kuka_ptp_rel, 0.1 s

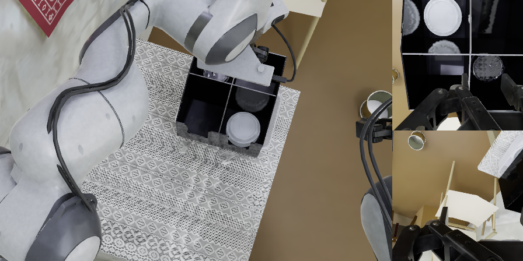R joints -4 -63 -6 -161 -3 128 -9, 351 -356 392, 48 0 -88, -3 100 -2, 88. L joints -16 25 -26 -90 13 113 -27, 540 -94 263, 2 3 -100, 32 95 3, 45. Camera 76 5 1221, 31 -2 -95, -5 -100 0

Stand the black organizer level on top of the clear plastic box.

L: PTP_REL {A1 1.29, A2 -1.28, A3 0.14, A4 -1.14, A5 -0.52, A6 0.09, A7 1.33}
L: GRIP(59.7)
